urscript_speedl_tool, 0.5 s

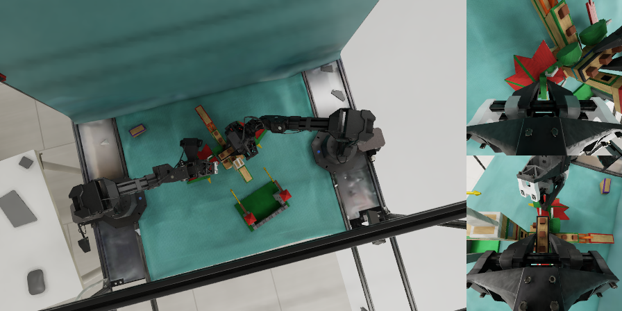R -1 1351 185, -57 73 -39, -57 0 83, 31. L -100 1402 132, 32 92 22, 95 -32 -4, 15. Camera 1495, 1 99 12, 100 -1 0

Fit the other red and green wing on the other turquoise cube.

speedl(in_tool([0.000, 0.001, 0.000, 0.00, 0.00, 0.00]), a=5) # right
rq_move(255) # right
speedl(in_tool([0.000, -0.001, 0.006, -0.06, 0.04, -0.01]), a=5) # left
rq_move(255) # left
